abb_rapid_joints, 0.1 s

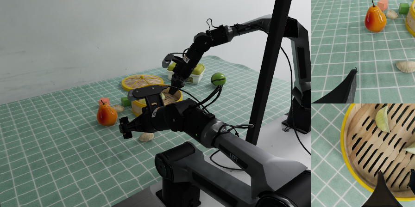R joints 45 112 -87 -2 43 4, 345 42 104, 32 30 -90, 67 -74 -1, 37. L joints -2 14 -10 3 32 1, 174 301 131, 83 1 -56, -4 -100 -7, 100. Camera -335 594 511, 72 -50 -47, -57 -82 0
T_ROB_R: MoveAbsJ [44.8,112.1,-87.0,-2.2,42.9,4.5], vmax, fine, tool0;
T_ROB_R: g_MoveTo 36.9;
T_ROB_L: MoveAbsJ [-1.6,14.0,-9.7,3.2,32.4,0.9], vmax, fine, tool0;
T_ROB_L: g_MoveTo 99.8;

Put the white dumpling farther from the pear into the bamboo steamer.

T_ROB_R: MoveAbsJ [44.8,105.6,-79.0,-1.8,40.4,3.8], vmax, fine, tool0;
T_ROB_R: g_MoveTo 37.2;
T_ROB_L: MoveAbsJ [-3.2,17.7,-12.0,4.1,34.1,4.0], vmax, fine, tool0;
